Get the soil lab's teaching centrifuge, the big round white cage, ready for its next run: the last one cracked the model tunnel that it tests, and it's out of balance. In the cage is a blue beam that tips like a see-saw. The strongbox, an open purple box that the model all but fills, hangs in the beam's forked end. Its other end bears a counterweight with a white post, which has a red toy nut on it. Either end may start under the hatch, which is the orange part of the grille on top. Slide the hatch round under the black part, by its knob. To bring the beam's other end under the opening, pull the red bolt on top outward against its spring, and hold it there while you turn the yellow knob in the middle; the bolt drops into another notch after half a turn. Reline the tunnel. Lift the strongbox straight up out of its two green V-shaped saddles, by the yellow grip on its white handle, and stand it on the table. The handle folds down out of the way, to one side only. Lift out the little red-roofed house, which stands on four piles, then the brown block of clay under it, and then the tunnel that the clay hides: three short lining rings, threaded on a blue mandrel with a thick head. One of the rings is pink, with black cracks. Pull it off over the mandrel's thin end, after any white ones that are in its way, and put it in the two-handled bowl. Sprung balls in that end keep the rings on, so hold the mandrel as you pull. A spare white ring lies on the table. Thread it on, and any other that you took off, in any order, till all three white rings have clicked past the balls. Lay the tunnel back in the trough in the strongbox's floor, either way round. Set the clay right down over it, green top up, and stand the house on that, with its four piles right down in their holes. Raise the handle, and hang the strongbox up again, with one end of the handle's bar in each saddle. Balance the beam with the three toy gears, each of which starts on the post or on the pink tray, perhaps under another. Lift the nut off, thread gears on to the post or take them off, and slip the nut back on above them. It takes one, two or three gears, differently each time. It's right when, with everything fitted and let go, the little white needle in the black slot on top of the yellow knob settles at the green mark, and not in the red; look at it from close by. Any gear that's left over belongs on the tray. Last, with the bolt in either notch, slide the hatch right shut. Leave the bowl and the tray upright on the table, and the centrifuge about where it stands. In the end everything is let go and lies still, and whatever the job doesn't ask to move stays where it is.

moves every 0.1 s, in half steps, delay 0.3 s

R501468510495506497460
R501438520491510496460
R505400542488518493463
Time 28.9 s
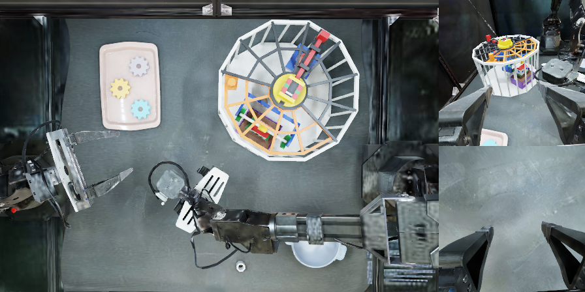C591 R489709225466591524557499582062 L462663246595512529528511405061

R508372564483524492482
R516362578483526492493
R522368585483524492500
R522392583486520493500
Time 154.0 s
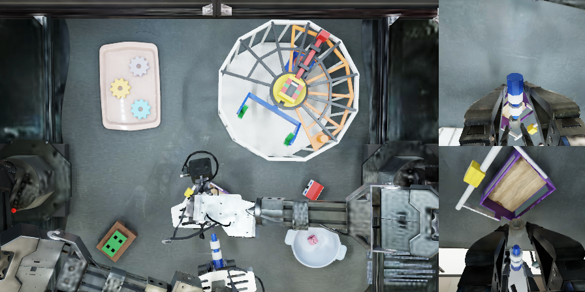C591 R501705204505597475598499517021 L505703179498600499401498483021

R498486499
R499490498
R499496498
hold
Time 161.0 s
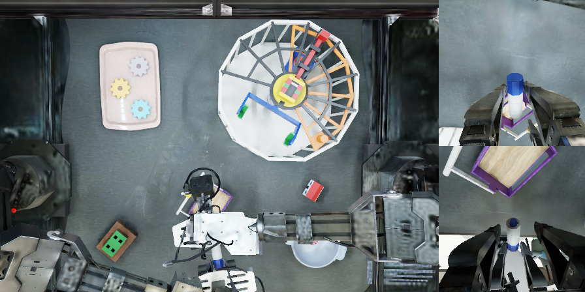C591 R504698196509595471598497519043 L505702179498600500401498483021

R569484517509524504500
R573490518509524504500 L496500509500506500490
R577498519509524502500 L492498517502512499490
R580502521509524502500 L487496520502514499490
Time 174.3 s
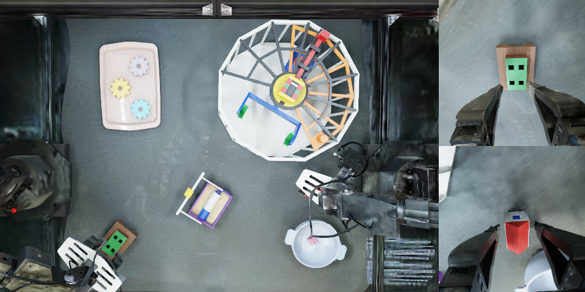C591 R566718219504600500585496448043 L441708185503600497423505563032

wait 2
L498514501503500503516
L499526502503500505516
L499532502503500505509
L497530503503500505500
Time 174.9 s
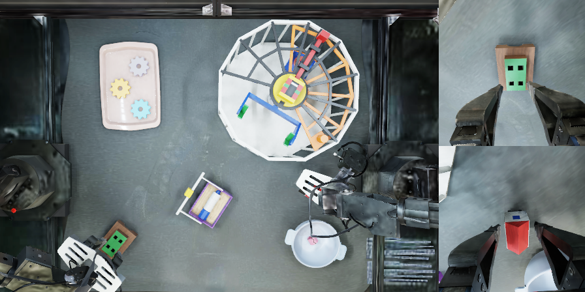C591 R566718219504600500585496448043 L441709185503600498423504563036

L497524503503498505500
L499516502
L499514502503500503500
L501514502
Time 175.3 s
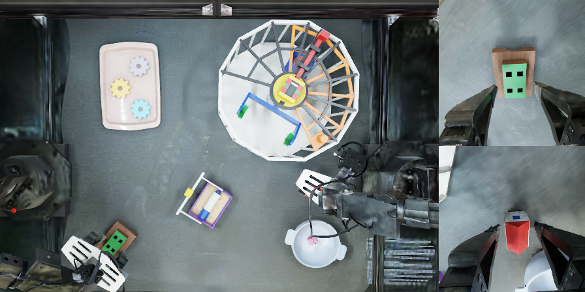C591 R566718219504600500585496448043 L440714185500600500423500563048

L502516499502500501500
L502516499
L500510500
L500504500
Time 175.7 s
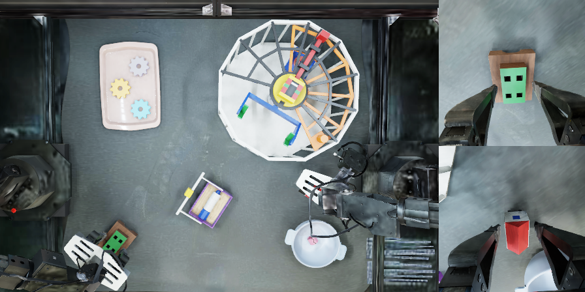C591 R566718219504600500585496448043 L440716186498600502423497563048

hold
hold
L499500502501500502478
L499500502501500502478
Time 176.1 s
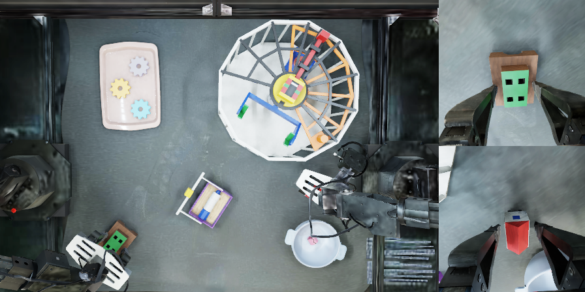C591 R566718219504600500585496448043 L440718185498600502423497563048

L500500500501500502487
L501500502500500500492
L501500502500500500492
L501500502500500500492
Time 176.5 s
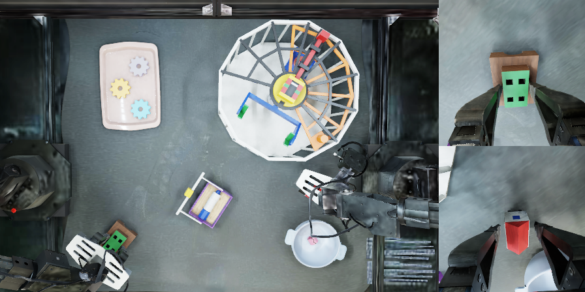C591 R566718219504600500585496448043 L440718185497600502423497563034

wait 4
L508470498495500495490
L514438496491500490490
L539432508493496489490
L563442519496494493490
L575452528498494494490
L592442534498494494490
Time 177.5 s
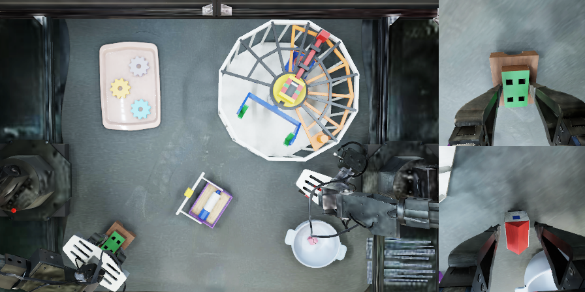C591 R566718219504600500585496448043 L441713186499600501423499564034

L603432537499494496490
L612424541498492494490
L614422543498492494490
L603436537498492494490
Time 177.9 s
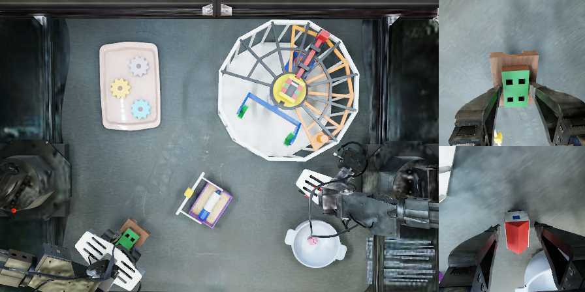C591 R566718219504600500585496448043 L451706190501600500422501563034

L589448533499494496490
L582456528498494494490
L559466520498496494490
L559482522498496494490
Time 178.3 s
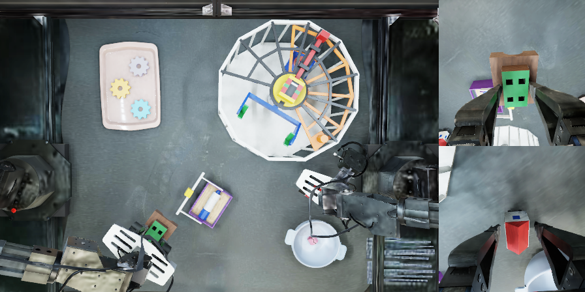C591 R566718219504600500585496448043 L471694198502600500419501559034

L570496523498496494490
L582502530498494494490
L562498523498494494490
L557504520498496494490
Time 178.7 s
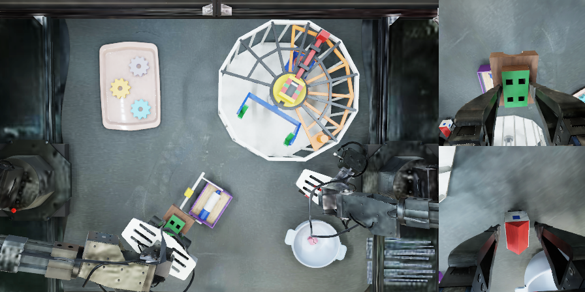C591 R566718219504600500585496448043 L481692202502600500419501558034

L556510516498498494490
L556512518498496492490
L552508517498496492490
L545504515498496492490
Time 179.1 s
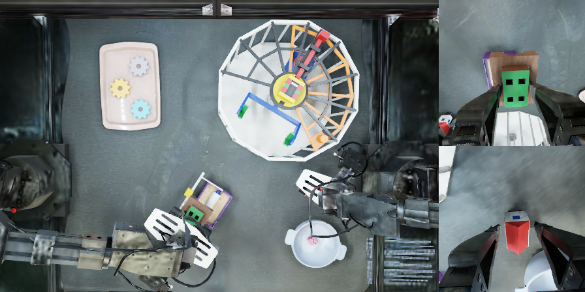C591 R566718219504600500585496448043 L491695206502600501417501556034

L533494508498498494490
L524496504498498494490
L517498502498498494490
L515500502498498494490
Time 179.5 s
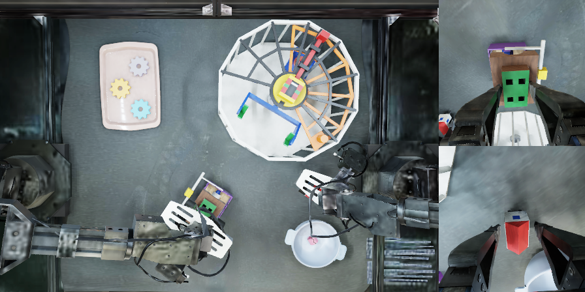C591 R566718219504600500585496448043 L497700209502600500417502555034

L513500503
L510502506
L507504504
L507500504
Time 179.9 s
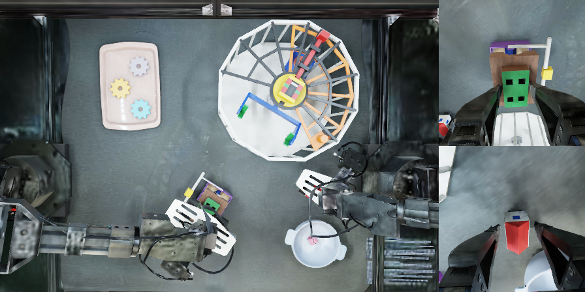C591 R566718219504600500585496448043 L499702210503600500416502555034

L505496503
L505492503
L505490503
L504490501
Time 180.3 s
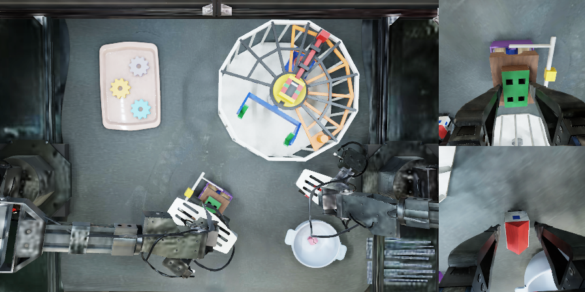C591 R566718219504600500585496448043 L500704210503600500416503555034

L505490503
L505490503
L504490501
L502490499
L502490499
L502492499
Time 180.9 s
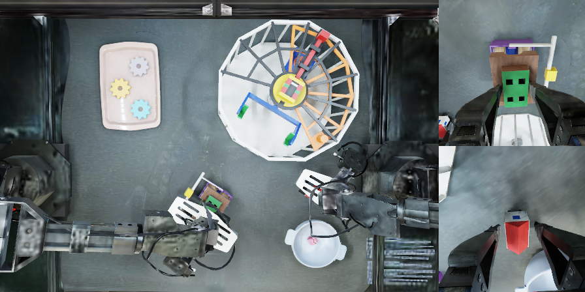C591 R566718219504600500585496448043 L500704210503600500416503554034

L502492499
L502496499
hold
hold
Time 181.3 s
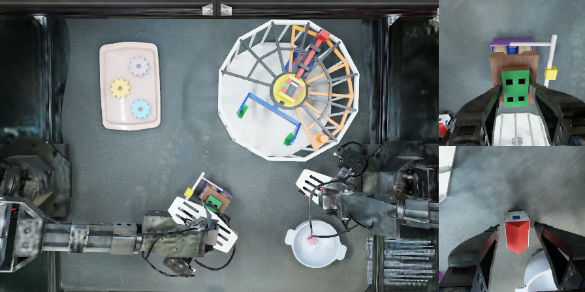C591 R566718219504600500585496448043 L500703210504600500416504554034

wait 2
L500506500501500502490
L499512498
L499516498501500504490
L499518498
L499524498
L501528498502500506490
L499526498
L499526498
L499528498
L499530498502500506490
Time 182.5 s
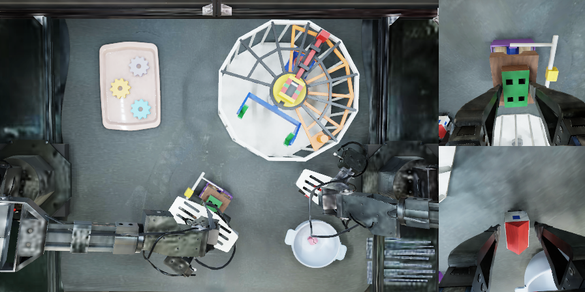C591 R566718219504600500585496448043 L500705210503600500416503554034

L498528499
L498528499
L499528498
L498532499
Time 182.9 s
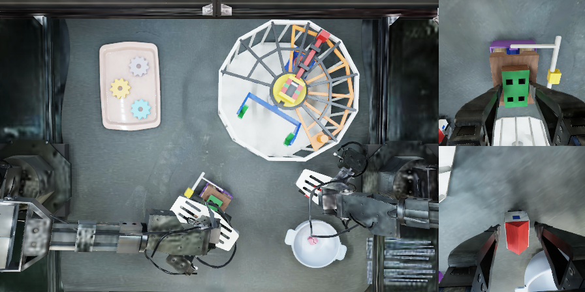C591 R566718219504600500585496448043 L501707210502600500416502554034

L497530497
L495530497502500508490
L493536498502500508490
L500500500500500500490
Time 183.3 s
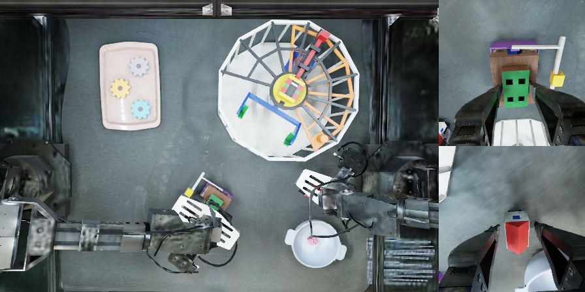C591 R566718219504600500585496448043 L501709210503600500416502554034

L500500500500500500490
hold
hold
hold
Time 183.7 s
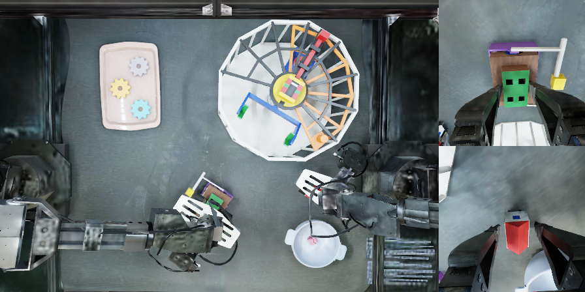C591 R566718219504600500585496448043 L501711210502600501416501554034

L496492499501500504490
L493482498502500506490
L497486497
L499490496
L501494496
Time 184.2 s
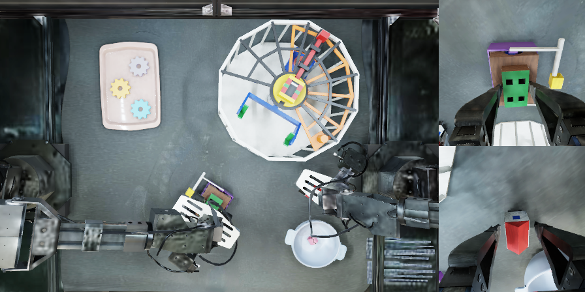C591 R566718219504600500585496448043 L501710210500600501416500554034

L501496496
L501496496
L501496496
L501496498
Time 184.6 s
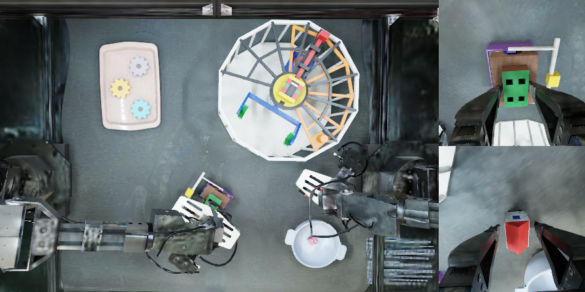C591 R566718219504600500585496448043 L500709211499600501416498554034

L504498499
L504498499
L501498498
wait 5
L498498501
L498494499
L498500501
L500508500
L500514500501500502490
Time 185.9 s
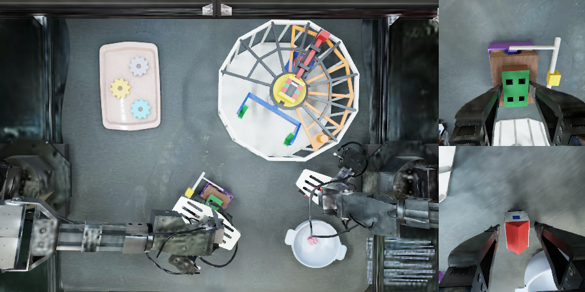C591 R566718219504600500585496448043 L501708210499600501416499554034

L500516500
L498522501
L498528501
L496534501502500506490
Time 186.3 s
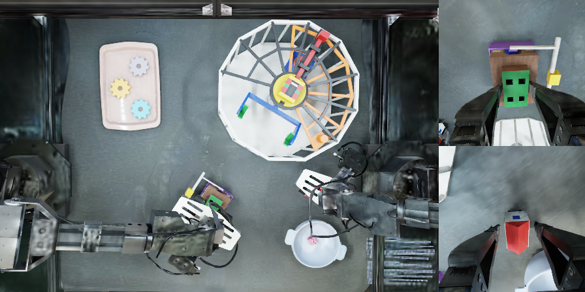C591 R566718219504600500585496448043 L501708210500600501416499554034

L494532502502500508490
L494532502502500508490
L496532501
L498532501
